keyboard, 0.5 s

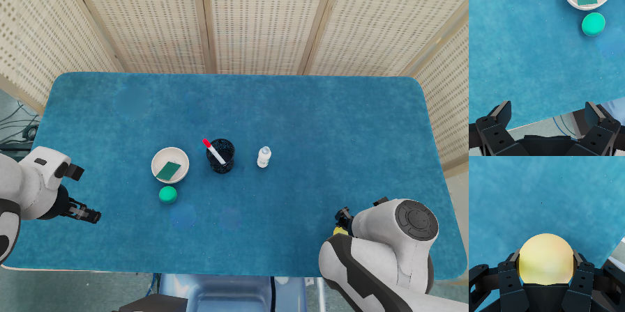R 308 793 65, 2 100 1, 47 -1 -88, 52. L -366 640 109, 0 100 0, 94 0 -35, 85. Camera 876, -1 93 36, 100 1 0

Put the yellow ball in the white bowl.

R> x40
